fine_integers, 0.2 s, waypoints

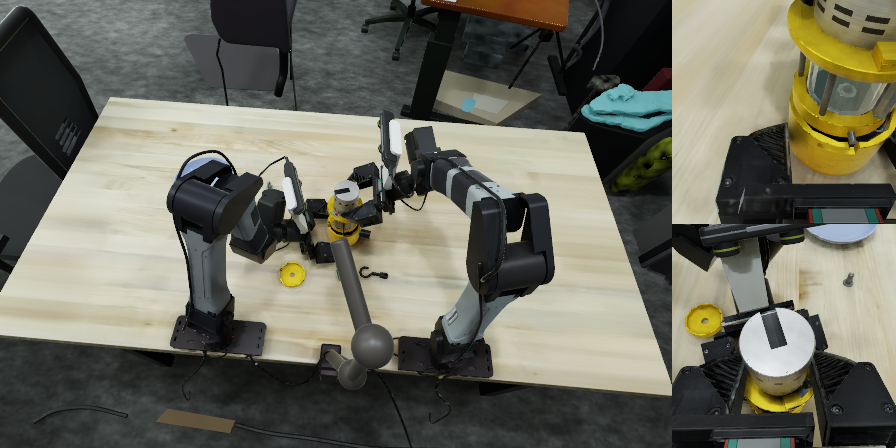R 296 -2 147, -6 87 -49, 100 7 1, 56. L 290 2 21, 31 -89 -34, -94 -33 0, 84. Camera -170 -8 846, 50 3 -87, 9 -100 2
29580,-203,14668,-15028,-16243,-8958,5585,29017,207,2099,17444,-12405,12235,8382

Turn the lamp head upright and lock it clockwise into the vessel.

29557,-175,14668,-15037,-16226,-8938,1520,29023,231,2122,17444,-12405,12235,7558
